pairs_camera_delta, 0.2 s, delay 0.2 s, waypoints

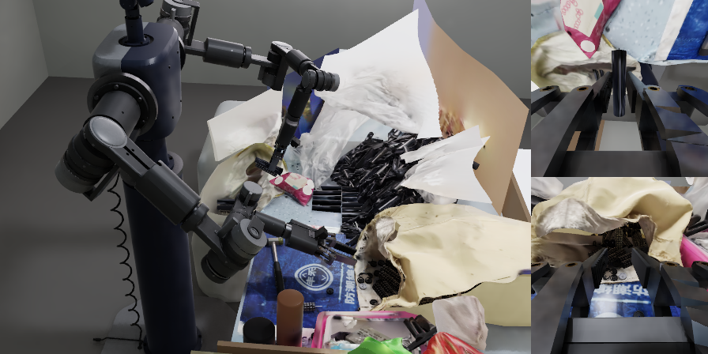R 239 221 1741, 92 36 15, -9 57 -82, 35. L 25 -42 2040, -31 73 60, -10 61 -79, 19. Camera 1273, 0 -83 -56

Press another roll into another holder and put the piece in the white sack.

R: position x=+50 y=+13 z=-3 rotation rx=-0.9 ry=+2.1 rz=-2.0 grip=+2 | L: position x=-44 y=-9 z=+45 rotation rx=+0.3 ry=-0.3 rz=+2.3 grip=-3
